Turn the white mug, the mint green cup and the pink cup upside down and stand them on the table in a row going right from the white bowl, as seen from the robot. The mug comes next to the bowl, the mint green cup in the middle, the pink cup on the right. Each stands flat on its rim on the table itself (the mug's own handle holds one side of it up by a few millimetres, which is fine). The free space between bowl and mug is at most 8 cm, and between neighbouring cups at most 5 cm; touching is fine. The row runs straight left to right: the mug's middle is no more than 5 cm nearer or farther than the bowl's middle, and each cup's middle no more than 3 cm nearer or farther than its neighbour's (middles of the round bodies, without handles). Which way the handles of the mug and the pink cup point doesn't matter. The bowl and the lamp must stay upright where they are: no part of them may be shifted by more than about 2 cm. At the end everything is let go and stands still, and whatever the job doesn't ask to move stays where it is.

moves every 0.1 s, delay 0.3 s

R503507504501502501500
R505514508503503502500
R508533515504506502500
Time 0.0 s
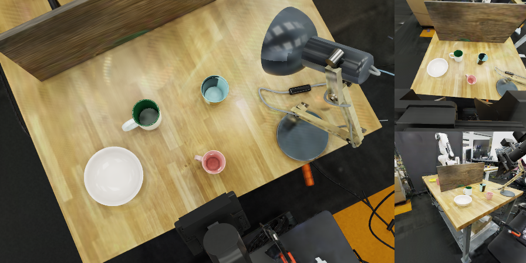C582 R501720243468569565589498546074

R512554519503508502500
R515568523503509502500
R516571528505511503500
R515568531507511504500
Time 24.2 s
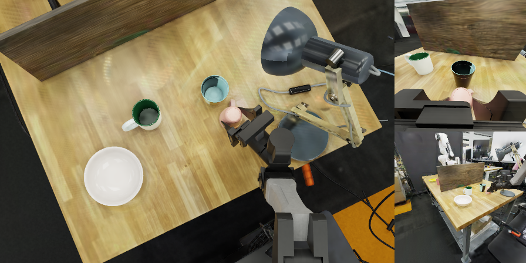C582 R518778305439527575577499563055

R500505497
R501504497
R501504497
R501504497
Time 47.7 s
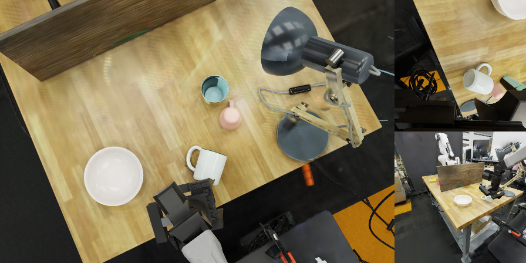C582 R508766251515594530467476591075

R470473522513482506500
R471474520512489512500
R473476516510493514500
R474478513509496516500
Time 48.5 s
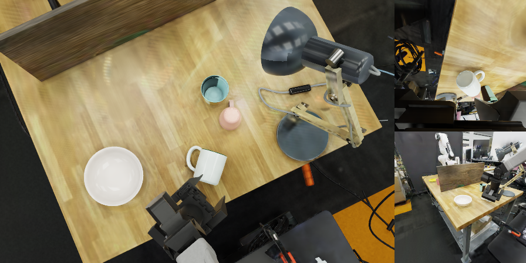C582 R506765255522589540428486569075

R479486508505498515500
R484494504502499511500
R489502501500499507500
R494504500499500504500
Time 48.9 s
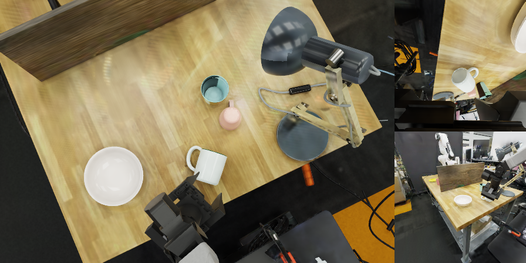C582 R503760257515587547429477567075

R497503499
R500503499
R502503499
R502502499
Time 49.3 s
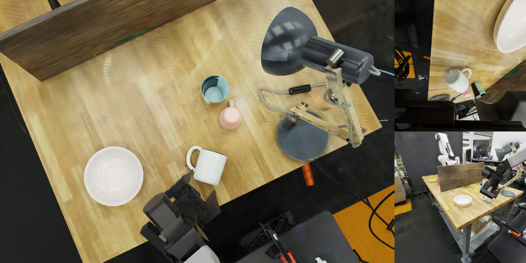C582 R499759258507587548430470565075

R502502499
R502502499
R502502499
R502502499
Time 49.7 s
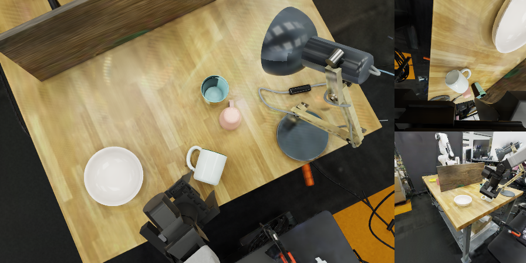C582 R499759258507587548431469565075

R502502499
R502502499
R502502499
R505499493497508505500
R509496488494516513500
R514495479488528520500
R517492473483537526500
R519486475480548530500
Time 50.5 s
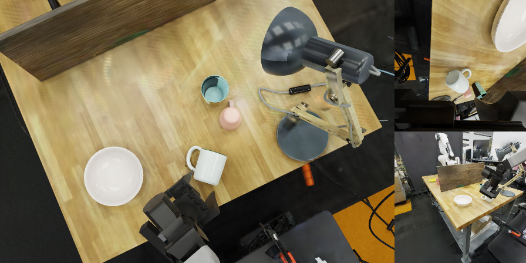C582 R500760258507588548434468568075

R517482477479556532500
R514482481478560531500
R512485482476561529500
R509490485473561527500
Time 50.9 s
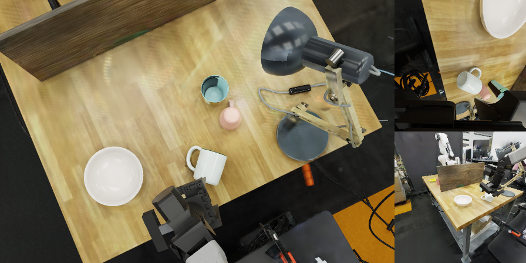C582 R505759252500595531478470593075

R507496487471562525500
R505499491469562524500
R502497495469562524500
R499494502469562524500
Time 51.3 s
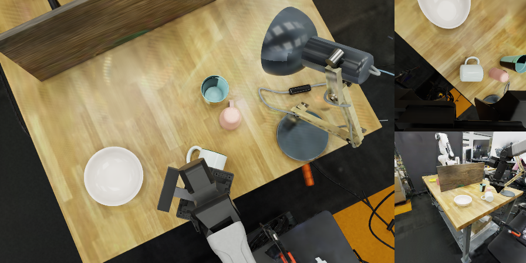C582 R509754252487598518543489590075

R498492508469561523500
R496492514469558522500
R495493518469554522500
R495495519472546519500
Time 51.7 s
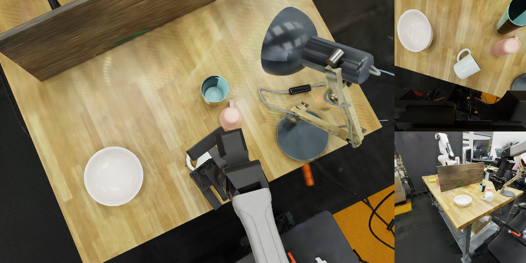C582 R513755255475597506583518553075

R495495518475538517500
R494494514481527512500
R493493510486518509500
R494493505491511506500
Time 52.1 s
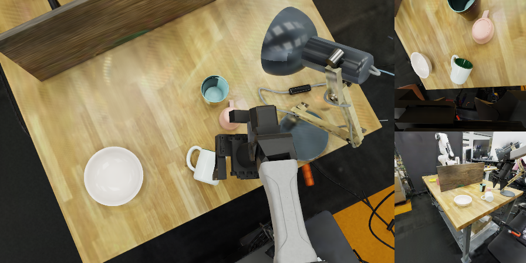C582 R514756264457590499590543492075

R497493502495506505500
R499495500496503503500
R500496500497502503500
R501496501498502502500
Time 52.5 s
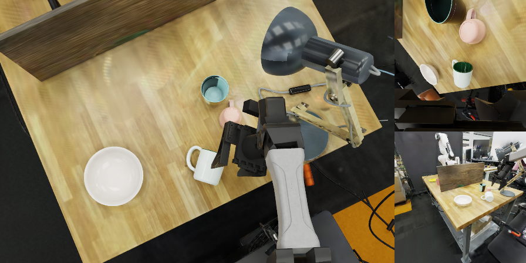C582 R513756267452588498586546476075

R501497502498502502500
R502498502
R502499501
hold
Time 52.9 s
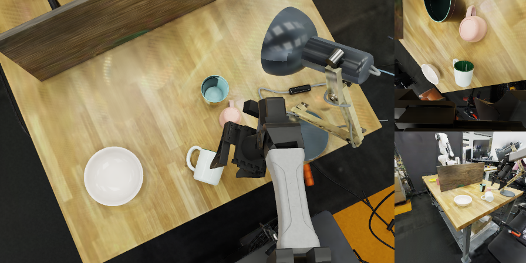C582 R513755266451587497585547474075

hold
hold
hold
hold
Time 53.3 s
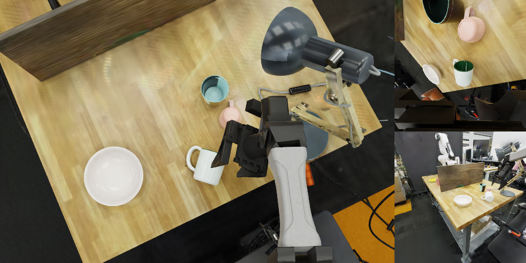C582 R513755267450586497584548473075

R496507500
R492514498
R489528495
R488541494499501500500
R485542496
R483539501503499500500
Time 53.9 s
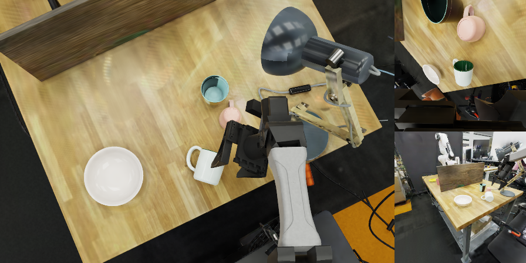C582 R513757266450586495583547470075

R482534505505498500500
R483531506505498500500
R484528504504499500500
R485527503504499500500
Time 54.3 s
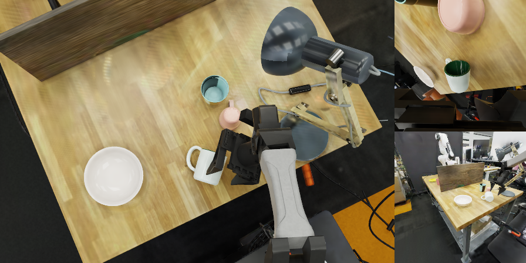C582 R510767263450586492583546468075

R486526502503499500500
R486526501
R488520503504499500500
R491514505504500501500
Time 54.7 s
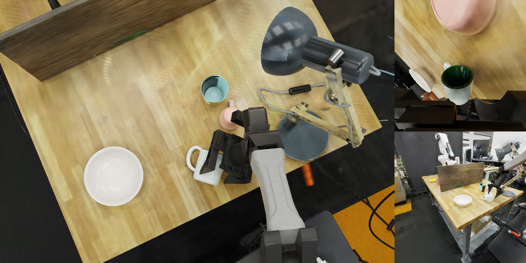C582 R506774264450586493584546470075

R494510505504500500500
R496508503504500500500
R497507501
R497507500
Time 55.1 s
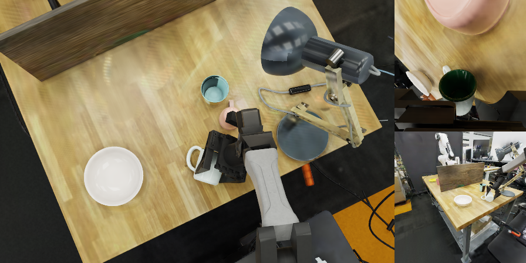C582 R503778264450586494583547471075

R497506499
R497506499
R497505499
R498502499
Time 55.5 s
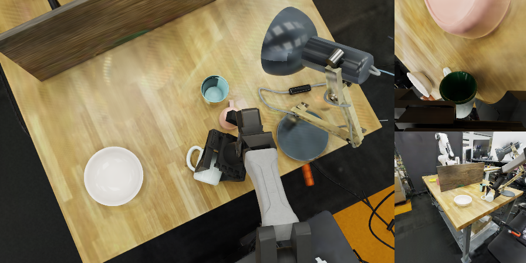C582 R503778265449586496583547471075

hold
hold
R501498502
R502498501
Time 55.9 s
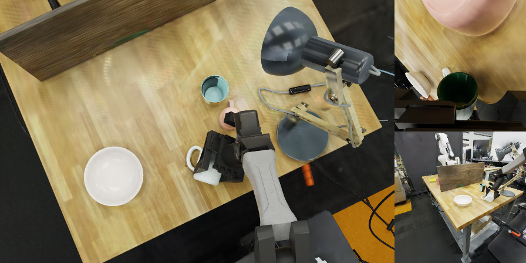C582 R502780264449586496583548472075

R502498501
R502498501
R502498501
R501498501
R501498501
R501498501500500499460
R501498501500500499460
R502499500500500499460
